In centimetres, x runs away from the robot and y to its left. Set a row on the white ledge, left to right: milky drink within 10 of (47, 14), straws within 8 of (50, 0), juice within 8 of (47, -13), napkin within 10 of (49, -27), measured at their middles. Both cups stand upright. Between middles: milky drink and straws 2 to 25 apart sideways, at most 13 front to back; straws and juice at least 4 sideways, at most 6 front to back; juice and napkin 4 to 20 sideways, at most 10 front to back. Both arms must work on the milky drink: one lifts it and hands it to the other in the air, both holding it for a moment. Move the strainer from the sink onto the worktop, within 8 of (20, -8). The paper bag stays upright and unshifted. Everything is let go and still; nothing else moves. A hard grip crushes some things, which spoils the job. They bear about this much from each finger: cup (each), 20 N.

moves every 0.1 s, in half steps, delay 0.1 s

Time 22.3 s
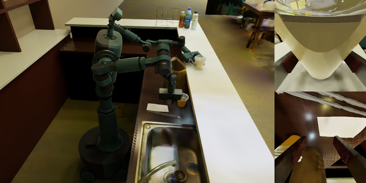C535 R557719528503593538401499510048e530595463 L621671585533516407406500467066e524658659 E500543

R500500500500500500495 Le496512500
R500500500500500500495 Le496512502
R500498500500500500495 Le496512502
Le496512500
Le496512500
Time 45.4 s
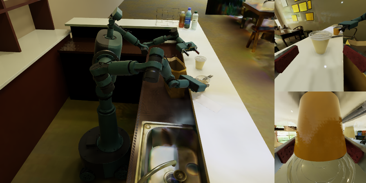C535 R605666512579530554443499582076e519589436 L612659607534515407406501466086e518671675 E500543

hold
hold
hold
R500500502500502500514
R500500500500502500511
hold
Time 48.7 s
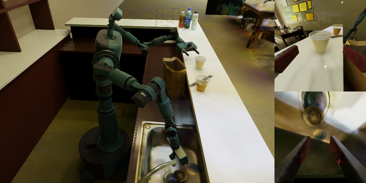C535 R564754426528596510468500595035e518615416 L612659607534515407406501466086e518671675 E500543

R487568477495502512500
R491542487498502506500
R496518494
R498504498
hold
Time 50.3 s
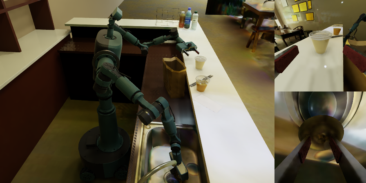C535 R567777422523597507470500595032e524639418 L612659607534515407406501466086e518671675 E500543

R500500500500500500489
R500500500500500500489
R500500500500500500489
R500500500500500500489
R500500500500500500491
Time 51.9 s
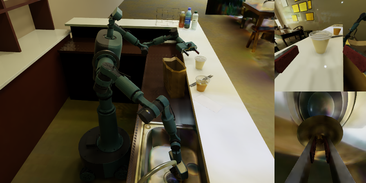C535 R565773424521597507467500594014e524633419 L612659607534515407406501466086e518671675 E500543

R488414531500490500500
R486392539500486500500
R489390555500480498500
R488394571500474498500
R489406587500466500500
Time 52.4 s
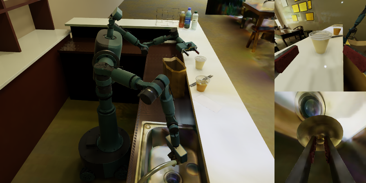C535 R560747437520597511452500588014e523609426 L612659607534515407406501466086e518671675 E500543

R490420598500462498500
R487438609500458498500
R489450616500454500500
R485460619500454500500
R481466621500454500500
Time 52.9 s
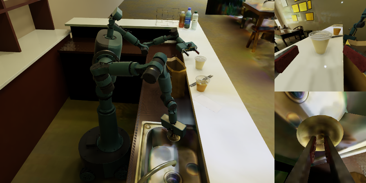C535 R556731467515597518421500562014e523593440 L612659607534515407406501466086e518671675 E500543

R473474623500454500500
R469480622500454500500
R463488620500454500500
R457492620500456500500
R457498616500458500500
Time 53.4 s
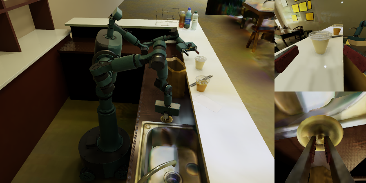C535 R547725500506597523403501523014e526589460 L612659607534515407406501466086e518671675 E500543

R459506610500458500500
R471514584500466500500
R480520563500474500500
R490524537500484500500
R497524522500490500500
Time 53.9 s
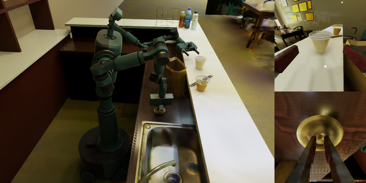C535 R540729521499597524400500494014e528592475 L612659607534515407406501466086e518671675 E500543

R501520510500494500500
R502516502
R502508502
R500502502
hold
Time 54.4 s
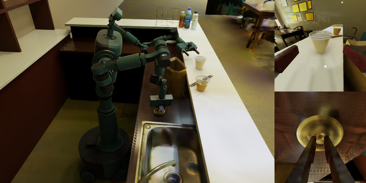C535 R540733522498597523400500491014e530596478 L612659607534515407406501466086e518671675 E500543

hold
hold
R500500500500498500521
R500500500500498500521
R500500500500500500509
hold
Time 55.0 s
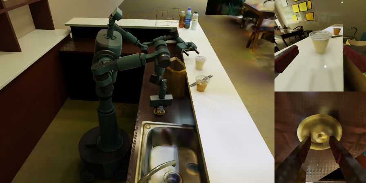C535 R540733522498597523400500490034e530595477 L612659607534515407406501466086e518671675 E500543

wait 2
R500488498
R500476496
R502452496
R502430496
R504416502
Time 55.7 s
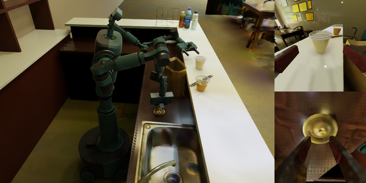C535 R540723521498597523400501490034e527590473 L612659607534515407406501466086e518671675 E500543

R505410510
R505434510
R504460506
R500482500
R502496500
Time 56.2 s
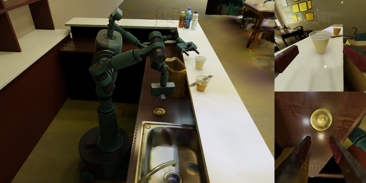C535 R541708523499597524400501490034e522582466 L612659607534515407406501466086e518671675 E500543

hold
hold
hold
hold
hold
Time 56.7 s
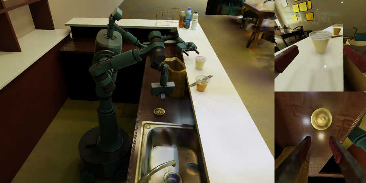C535 R541708523499597523400501490034e521581466 L612659607534515407406501466086e518671675 E500543

hold
hold
hold
hold
hold
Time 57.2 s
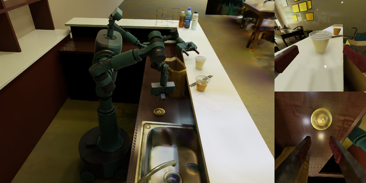C535 R541708523499597523400501490034e521581466 L612659607534515407406501466086e518671675 E500543

hold
hold
hold
hold
hold
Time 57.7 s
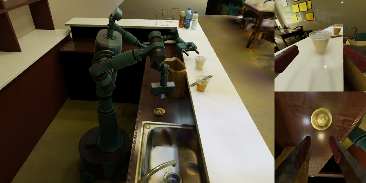C535 R541708523499597523400501490034e521581466 L612659607534515407406501466086e518671675 E500543

done
